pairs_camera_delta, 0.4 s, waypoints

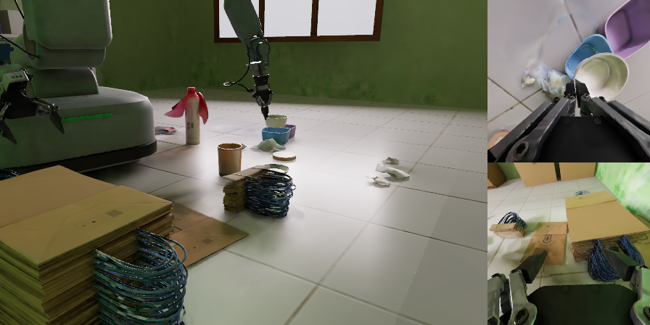R -444 -54 806, 65 71 -28, -61 26 -75, 101. L 98 -199 1638, 13 93 34, 89 -26 37, 3. Camera 413, 0 -96 -29

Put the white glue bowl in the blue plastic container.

L: position x=+3 y=-2 z=+13 rotation rx=+0.4 ry=+0.9 rz=+0.7 grip=-3
